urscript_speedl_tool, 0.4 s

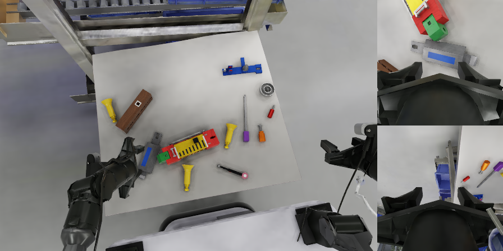R 392 601 123, -5 82 56, -100 0 -8, 69. L -139 696 92, 24 89 39, -13 43 -89, 59. Camera 750, 1 96 27, 100 -1 0

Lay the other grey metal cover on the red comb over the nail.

speedl(in_tool([0.000, 0.000, 0.000, 0.00, 0.00, 0.00]), a=5) # right
rq_move(48) # right
speedl(in_tool([0.012, 0.008, -0.002, -0.10, 0.01, 0.70]), a=5) # left
rq_move(78) # left
